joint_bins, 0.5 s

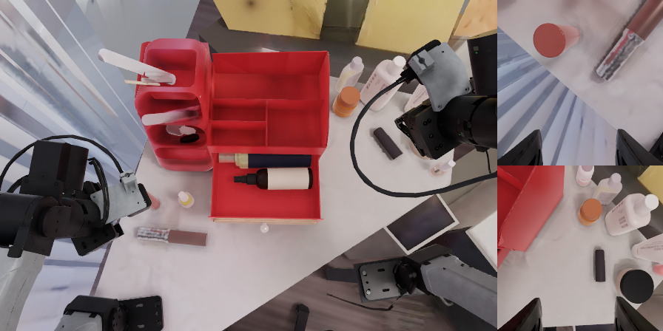R joints 12 70 93 -84 1 -14, 246 -257 301, 48 9 -87, 41 -90 13, 49. L joints -13 64 59 -77 2 55, 182 260 152, 14 -6 -99, -92 -37 -10, 51. Camera 57 23 798, 28 -4 -96, -14 -99 0

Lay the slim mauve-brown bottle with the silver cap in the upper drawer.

77 138 145 123 117 131 125 106 133 104 146 127 154 130
